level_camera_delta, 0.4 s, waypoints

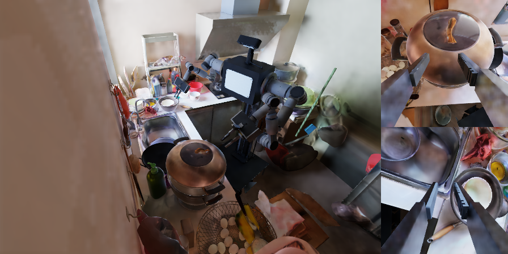R -142 907 1596, -48 87 -14, -63 -22 75, 23. L 181 681 725, -72 65 -22, -31 -2 95, 42. Camera 1113, 0 62 78, 100 0 0

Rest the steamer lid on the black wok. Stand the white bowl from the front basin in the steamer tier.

R476556567498519495499 L430489493497525511499
